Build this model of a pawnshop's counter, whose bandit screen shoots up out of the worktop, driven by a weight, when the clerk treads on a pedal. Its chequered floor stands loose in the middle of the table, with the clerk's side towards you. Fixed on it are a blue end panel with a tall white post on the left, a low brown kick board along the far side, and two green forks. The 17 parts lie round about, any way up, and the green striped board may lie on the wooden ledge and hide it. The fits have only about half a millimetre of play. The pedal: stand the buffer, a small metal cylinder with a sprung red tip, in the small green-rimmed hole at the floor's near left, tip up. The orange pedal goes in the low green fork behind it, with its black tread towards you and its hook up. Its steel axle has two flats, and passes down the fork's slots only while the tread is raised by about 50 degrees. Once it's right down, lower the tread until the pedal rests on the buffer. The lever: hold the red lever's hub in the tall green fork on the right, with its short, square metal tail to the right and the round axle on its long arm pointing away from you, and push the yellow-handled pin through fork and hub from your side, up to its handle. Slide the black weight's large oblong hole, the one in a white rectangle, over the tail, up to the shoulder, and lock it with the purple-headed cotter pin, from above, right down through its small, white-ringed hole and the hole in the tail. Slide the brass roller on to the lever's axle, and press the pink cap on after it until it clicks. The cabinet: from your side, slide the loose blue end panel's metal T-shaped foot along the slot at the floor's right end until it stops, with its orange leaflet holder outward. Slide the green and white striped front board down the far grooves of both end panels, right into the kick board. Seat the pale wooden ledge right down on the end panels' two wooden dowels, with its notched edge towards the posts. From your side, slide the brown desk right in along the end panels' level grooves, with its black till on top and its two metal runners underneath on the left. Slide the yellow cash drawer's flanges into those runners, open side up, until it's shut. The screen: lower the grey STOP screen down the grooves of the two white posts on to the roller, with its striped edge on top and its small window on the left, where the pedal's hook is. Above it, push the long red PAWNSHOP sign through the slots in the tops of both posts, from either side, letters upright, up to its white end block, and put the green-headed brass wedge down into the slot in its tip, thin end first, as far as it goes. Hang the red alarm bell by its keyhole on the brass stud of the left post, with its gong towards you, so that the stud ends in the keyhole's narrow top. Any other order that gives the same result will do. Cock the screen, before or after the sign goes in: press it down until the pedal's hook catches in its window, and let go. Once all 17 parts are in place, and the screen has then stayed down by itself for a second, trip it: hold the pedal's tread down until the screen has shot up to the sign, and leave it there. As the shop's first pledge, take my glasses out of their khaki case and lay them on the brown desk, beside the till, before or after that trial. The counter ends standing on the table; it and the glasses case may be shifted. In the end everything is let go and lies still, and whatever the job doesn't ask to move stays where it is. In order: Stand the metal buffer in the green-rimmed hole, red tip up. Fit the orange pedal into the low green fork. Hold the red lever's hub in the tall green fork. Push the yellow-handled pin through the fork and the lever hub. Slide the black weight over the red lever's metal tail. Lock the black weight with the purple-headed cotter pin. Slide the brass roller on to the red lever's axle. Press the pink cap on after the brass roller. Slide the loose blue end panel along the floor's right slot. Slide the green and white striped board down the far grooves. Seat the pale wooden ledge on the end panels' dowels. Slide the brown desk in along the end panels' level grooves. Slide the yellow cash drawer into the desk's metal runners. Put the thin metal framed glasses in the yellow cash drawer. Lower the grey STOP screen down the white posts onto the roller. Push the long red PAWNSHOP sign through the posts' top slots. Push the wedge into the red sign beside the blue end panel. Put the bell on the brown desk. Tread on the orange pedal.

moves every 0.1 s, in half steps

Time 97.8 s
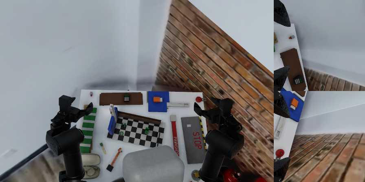C566 R593760355475555580596500529093e583757239 L434763355525557578596497471092e439757239

R503500486496492498500 L497498486496508502500
R504500474492484497500 L496498474492516503500
R513500459488478495500 L487496461488524505500
R514500449486472495500 L484494451486530507500
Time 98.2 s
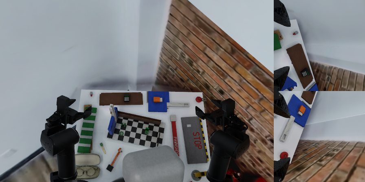C566 R593760348466561572591501542093e593754237 L434762349535562570591496458092e429754238

R520502442483470493500e597466477 L478496445485532509500
R520502440481468493500e597458477 L480496443485532509500
R520502438481466491500 L478496443485532509500
R520502440481468491500 L480496443484534507500
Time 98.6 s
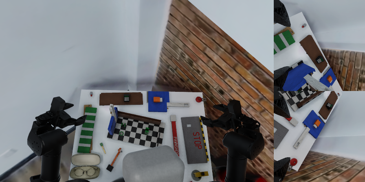C566 R596760336453570554578504563093e610747233 L432761337548571552578494437092e414746234

R518502441481468493500 L480496443482534507500
R518500447484470495500e573444479 L480496447484530507500
R515502465490482497500e559452480 L484496467490520507500e449454484
R516502469492486495500 L486498473492516505500e451452484
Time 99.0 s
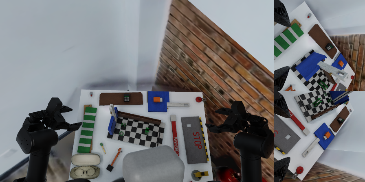C566 R598760327447576537565509575093e622738229 L430760328554576536564490424092e403738231

R508502467490484495500 L486498471492516507500
R510500473492486497500 L486498475492514505500
R507500479494488498500e535460489 L492498478494512502500
R505502486494492498500e535458487 L493500486496508502500e471464490
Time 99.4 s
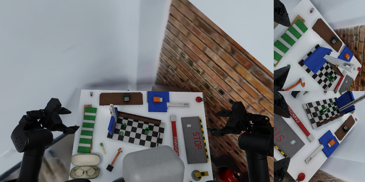C566 R599760322445578528558512581093e628732228 L429760323556579527557488419092e398732230

R509502487496494496500 L495500488496506502500e469460490
R505502486496494498500 L489498487496506504500
R505500484496494498500e523468490 L493498486496508502500
R505498488496492498500e527462492 L495500488496508502500
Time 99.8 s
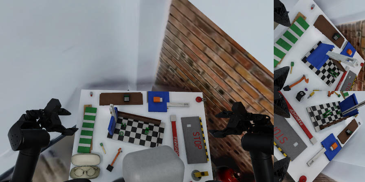C566 R599760320445580523554513583093e632727226 L428760321556580522553487416092e394727228

R509500485496492496500 L495500488496508502500e479466493
R505502492 L497500492e479466493
R502502496 L492500497
Re508486497 L496500498
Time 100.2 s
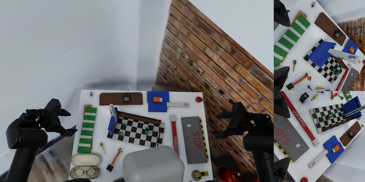C566 R600760318445581521552514584093e634724226 L428760320556581519550486415092e391723228

Re508486497
hold
hold
hold
hold
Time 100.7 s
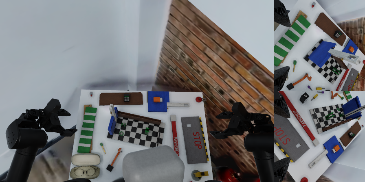C566 R600760318445581521552514584093e635722225 L428760320556581520550486415092e391723228

L501512514502490500460
L502522530502482498460
L507536542504474496460
L508544552504466498461
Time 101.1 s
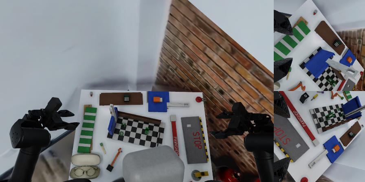C566 R600760318445581521552514584093e635722225 L427765327552580530563488423051e394727229

L510550555504464496476
L514548557506466496485
L511532535504478496495
L515532535502478496500
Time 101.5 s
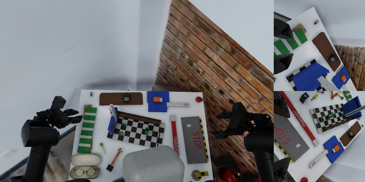C566 R600760318445581521552514584093e635722225 L428772335547578541576488436032e401735232

L506540552504468498500
L515532537502478496500
L515532537504478496500
L504538550506468498500
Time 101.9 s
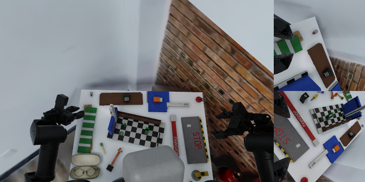C566 R600760318445581521552514584093e635722225 L427780345536576554589490455032e411744237

L514534533502478496500
L515532537502476496500
L506540552504468498500
L519532537502478494500
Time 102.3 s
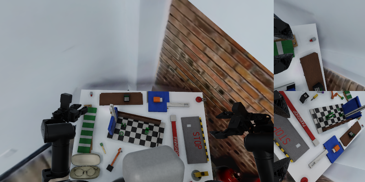C566 R600760318445581521552514584093e635722225 L428787353526575561596490472032e425752242

L517530537504478496500
L504538550506468498500
L517534537504478494500
L513532539504476494500
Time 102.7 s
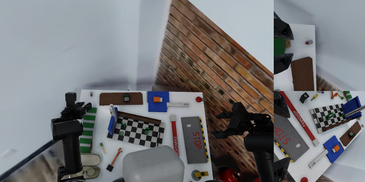C566 R600760318445581521552514584093e635722225 L429794361515573567599489489032e438756246

L502534548504470498500
L517532537502478496500
L512526531502484496500
L504524530502484498500e523498512
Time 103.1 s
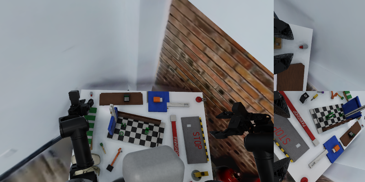C566 R600760318445581521552514584093e635722225 L430800369505571570599488505032e450757250

L506524526502486498500e513498509
L501518520502488498500
L503512514502492498500
L507510514
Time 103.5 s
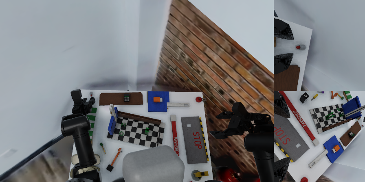C566 R600760318445581521552514584093e635722225 L430803372501570571599487511032e452756252

L503510512500496500500e482498503
L501510512e476498502
L497510508500498502500
L501510508
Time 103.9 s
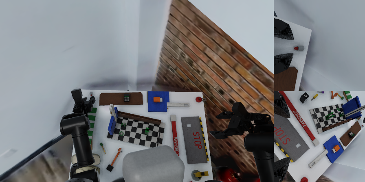C566 R600760318445581521552514584093e635722225 L429805374499570571598487514032e450756252

L507508510500498500500
L505506508e480498501
L506502506e478498498
L496502500
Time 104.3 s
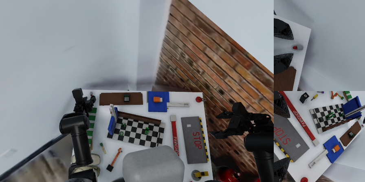C566 R600760318445581521552514584093e635722225 L430806376498570571598487515032e448756253

hold
hold
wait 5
L501508510500498498500
L499516520
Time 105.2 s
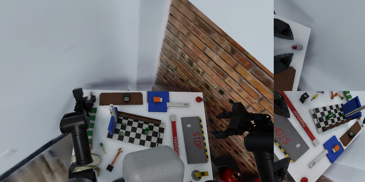C566 R600760318445581521552514584093e635722225 L430807377498570571598487515032e447755253

L501514514
L501512512e476496506
L501514514e470494504
L495516512
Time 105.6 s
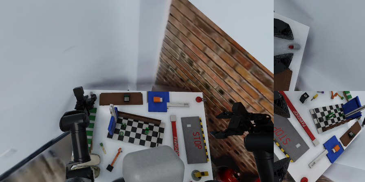C566 R600760318445581521552514584093e635722225 L430809380498570571598486516032e444754255

L501512510
L501510510
L499508508e476494504
L499510508e472494502
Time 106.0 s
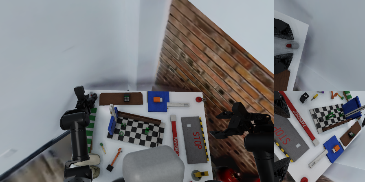C566 R600760318445581521552514584093e635722225 L431811382499570571598486516032e443754257

L494512506
L500508504
hold
hold
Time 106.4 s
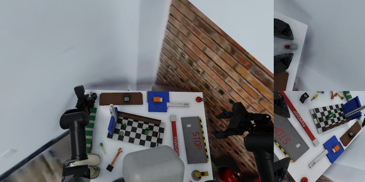C566 R600760318445581521552514584093e635722225 L430812383498570571598486516032e441753257

hold
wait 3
L500502498500498500467
L500502498500498500467
L502502498500500498477
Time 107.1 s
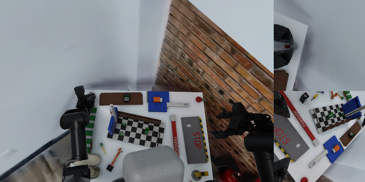C566 R600760318445581521552514584093e635722225 L430812383498570571598487516015e441753257

L502502500500500498485
L500502498500500500485
L500502498500498500485
hold
hold
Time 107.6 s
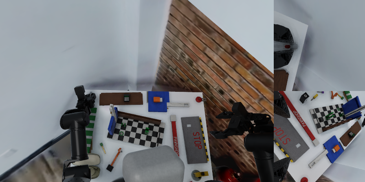C566 R600760318445581521552514584093e635722225 L430812383498570571598486516015e441753257

hold
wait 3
L500488494500504502490
L501474492500506506490
L503456486501512514490
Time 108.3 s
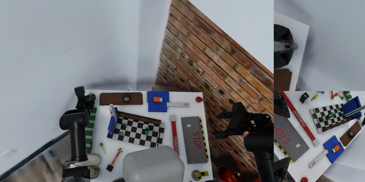C566 R600760318445581521552514584093e635722225 L430811381498571571598488515015e441753256

L507444481503518518490e456498475
L508450471504524524490e441496462
L507462463504530530490
L515474461504532530490
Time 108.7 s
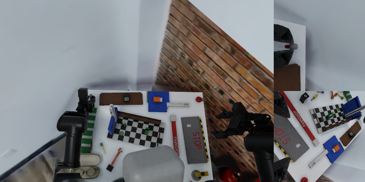C566 R600760318445581521552514584093e635722225 L432802374499569572600505497015e430752248

L515480461504530530490
L515482461504530530490
L517482459504530530490
L515482459504530530490
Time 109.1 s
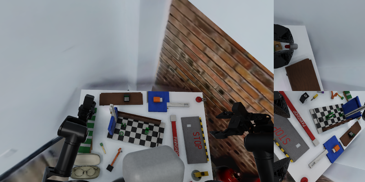C566 R600760318445581521552514584093e635722225 L434799366499567574594526478015e419749240

L519484458502530528490
L519484458502530528490
L519484458504530530490
L519484457504532530490
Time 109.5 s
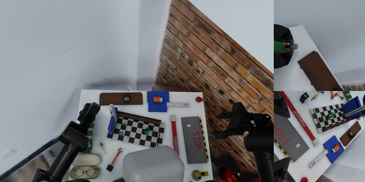C566 R600760318445581521552514584093e635722225 L436797359500566575583543463015e410743235

L519486457502532528490
L519486458502530528490e457458483
L521488458504530528490e459458487
L525492456502530526490
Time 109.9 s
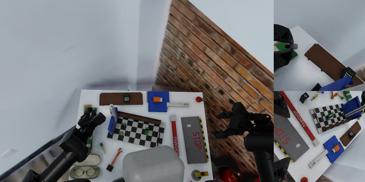C566 R600760318445581521552514584093e635722225 L440794349502564577561560448015e399734231

L521494458502532528490
L521494460504532528490
L521498458502532528490
L523500458502530526490
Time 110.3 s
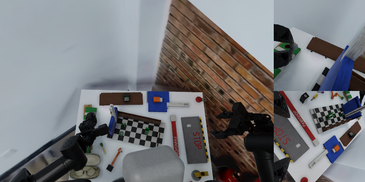C566 R600760318445581521552514584093e635722225 L442793343505563577539570440015e392725232

L523498458502530526490
L523498458502530526490
L521498458502532528490
L519500458504532526490
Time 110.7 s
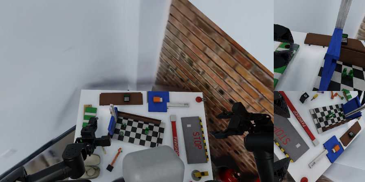C566 R600760318445581521552514584093e635722225 L446792334509562578508577437015e388716234

L517502459504530526490
L515506459504530526490
L513506459504530524490
L509508459506530524490
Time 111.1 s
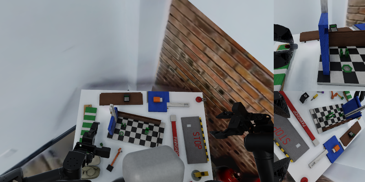C566 R600760318445581521552514584093e635722225 L449792327515560579481580443015e385710234

L507508459506530526490
L507514457504530526490
L505512460504530526490
L503512460506530526490
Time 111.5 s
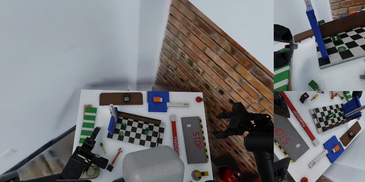C566 R600760318445581521552514584093e635722225 L451793320521559578455577454015e383705234

L505512460506530526490
L503512458504530526490
L503510460506530526490
L507506459508528523490
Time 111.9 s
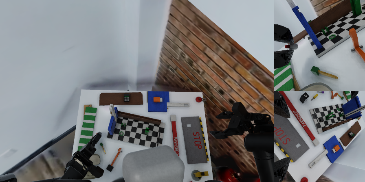C566 R600760318445581521552514584093e635722225 L452794314527558577436570469015e382701233

L513506457508528523490
L527494454512526521490
L537486451518526521490
L546480450519522515490
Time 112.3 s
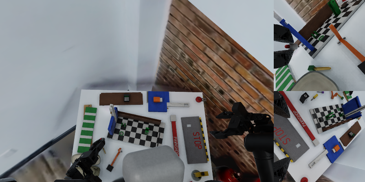C566 R600760318445581521552514584093e635722225 L459790304534553578420560493015e382701232

L549480454517520513490
L542482465513514509490
L544482471515514507490
L554474474519516509490
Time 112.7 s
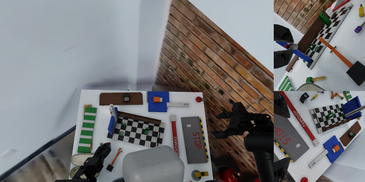C566 R600760318445581521552514584093e635722225 L469785298540546580417554510015e383705229

L547482479515512509490
L550482494515510509490
L561480506517512511490
L547480511515508507490
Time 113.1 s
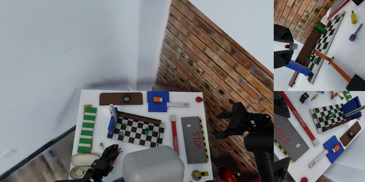C566 R600760318445581521552514584093e635722225 L480782296543540581414546523015e386711227

L536492527509504511490
L537506539503504520490
L526514552498502526490
L510526555492500531490
